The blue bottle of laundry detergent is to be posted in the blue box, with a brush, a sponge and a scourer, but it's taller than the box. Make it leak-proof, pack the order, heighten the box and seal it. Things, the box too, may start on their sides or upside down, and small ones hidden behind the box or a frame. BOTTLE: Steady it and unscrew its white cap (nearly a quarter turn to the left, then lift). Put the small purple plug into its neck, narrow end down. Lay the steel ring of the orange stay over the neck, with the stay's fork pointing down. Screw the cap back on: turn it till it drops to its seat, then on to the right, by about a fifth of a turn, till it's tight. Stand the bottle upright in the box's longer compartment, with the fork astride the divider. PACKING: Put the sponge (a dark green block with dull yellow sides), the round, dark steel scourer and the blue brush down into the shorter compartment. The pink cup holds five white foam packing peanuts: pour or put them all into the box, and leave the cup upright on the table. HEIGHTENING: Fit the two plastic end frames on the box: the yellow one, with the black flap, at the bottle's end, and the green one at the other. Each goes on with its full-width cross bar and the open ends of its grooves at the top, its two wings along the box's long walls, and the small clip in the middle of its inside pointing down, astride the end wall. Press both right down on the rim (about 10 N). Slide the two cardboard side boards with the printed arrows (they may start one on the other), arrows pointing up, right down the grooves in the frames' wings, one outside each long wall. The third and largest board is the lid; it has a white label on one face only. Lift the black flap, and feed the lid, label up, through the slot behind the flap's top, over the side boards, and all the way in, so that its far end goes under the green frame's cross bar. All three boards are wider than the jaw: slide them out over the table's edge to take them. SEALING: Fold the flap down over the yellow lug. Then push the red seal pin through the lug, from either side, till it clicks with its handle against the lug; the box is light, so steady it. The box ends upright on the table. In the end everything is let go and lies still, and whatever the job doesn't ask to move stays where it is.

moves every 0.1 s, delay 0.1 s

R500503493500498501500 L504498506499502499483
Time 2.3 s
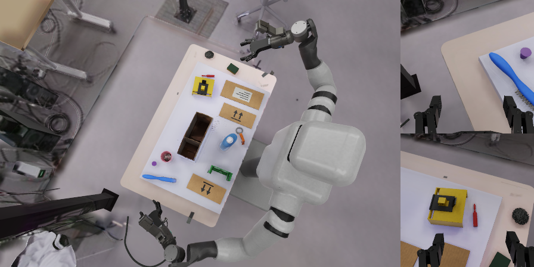C579 R549737400418557502504502600072e650743352 L435768215443557559573503568073e550751173

R500507487500497501500 L509496512497505499483
R500516470499493503500 L519489527493511497489
R500523456498490504500e521503469 L528486538491516495500
R500530444497488505500e527499462 L533481548489520495500e477469473
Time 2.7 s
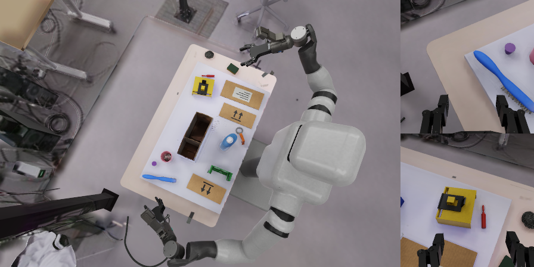C579 R548742389415553494495503600072e653745344 L443764225454564562582504557056e546746169

R501534441498488505500 L536480551488521495500e469461473
R501535438497487505500 L539481550487523496500
R501533438497486505500e521492466 L541482551489524497500
R501533437497486505500e522485473 L543483550492525499500
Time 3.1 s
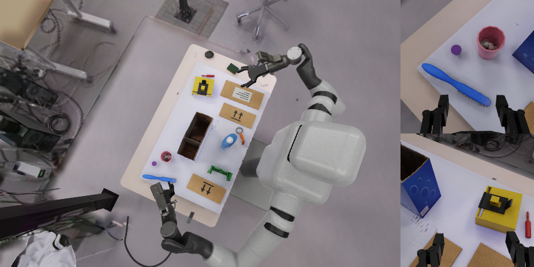C579 R548755365414545477476503597072e661744329 L459757246479577561596504528056e534733162

R502535438497487505500 L545484549493526501500e467468501
R501534437497487505500 L548487547495527503500e471472503
R501533437497487505500e511490487 L549489543497528504500
R501533438497486505500e510490496 L553491543499529504500
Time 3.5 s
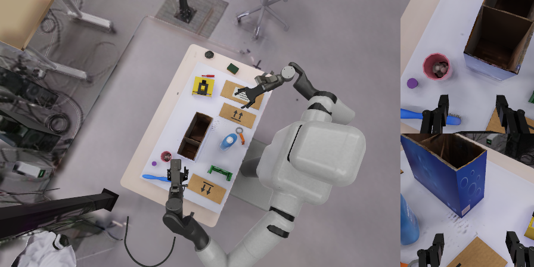C579 R548767340416537460458502591072e666741320 L479752265502581559599506489056e522724165

R502535438497486505500 L553491544500530505500
R501532442496487505500 L554492544501530505500e473491525
R501529446496489504500 L553492544501530505500e470484528
R500523457498491504500e497503505 L553493540499530505500
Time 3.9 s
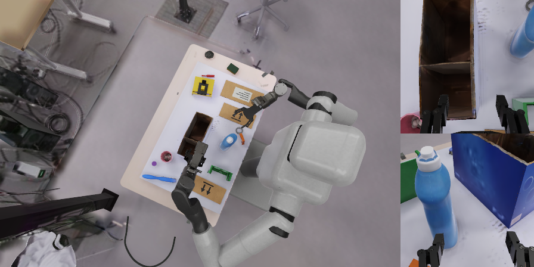C579 R549780317423530444441501581072e667740319 L501749282521581555585512449056e512721176

R500518465498493503500e498502508 L553494538497531506500
R501513477499495501500 L547498529495530506500
R500508486499497501500 L540502519492529507500
R499503494 L532506509489527507500e476444542
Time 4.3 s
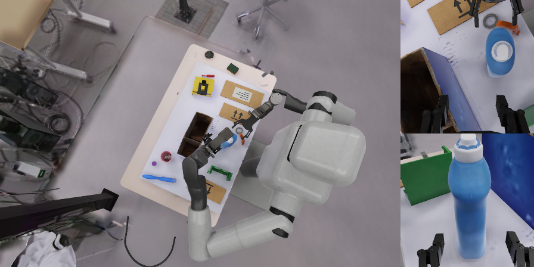C579 R549786307426526438435500576072e667741320 L521749294536586537555513417056e500709192

R499502498 L527508503488525508500
L518508500489520508500
Re501498507 L516507499490517506500e496457536
Re501498508 L509505499493511505500
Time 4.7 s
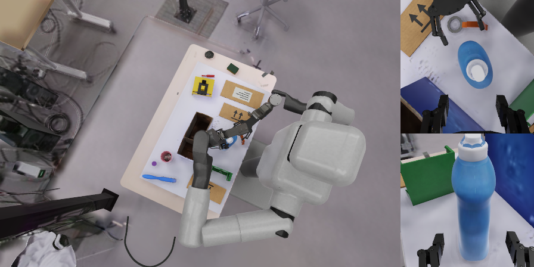C579 R548786306426526438435500576072e666741320 L531752294536592512526502403056e494692206

L504503500496506504500
L502501500499503501500
Le501491502
Le501491501
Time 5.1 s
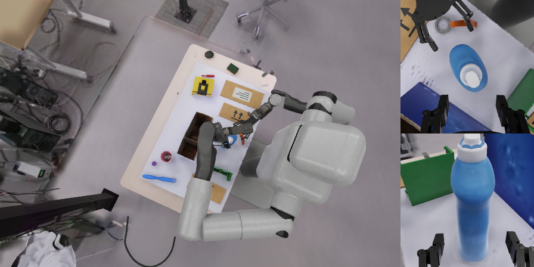C579 R548786306426526437435500576072e666741322 L533752294534594507520500402056e494686211

hold
hold
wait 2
R496501496
R491502492500499500500
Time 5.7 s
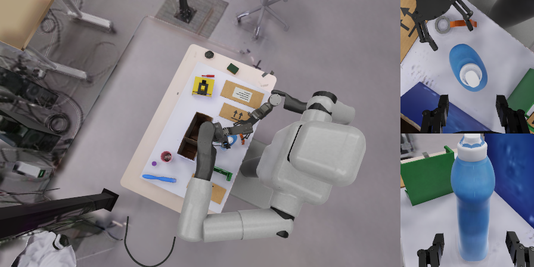C579 R548786306427526437435500576072e666742321 L532752294534594507520500402056e494685211

R486503489
R484503488
R486503488
R488502490
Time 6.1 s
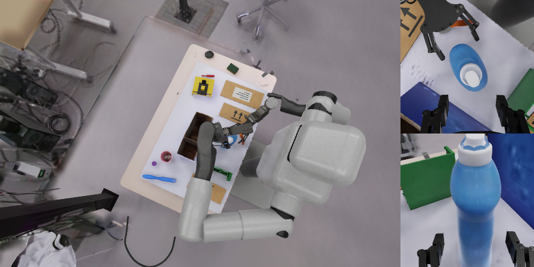C579 R543788301427526437434500576072e663744321 L532752294534594507520500402056e494685211

R489502492
R489502492
R490502493
R492501495
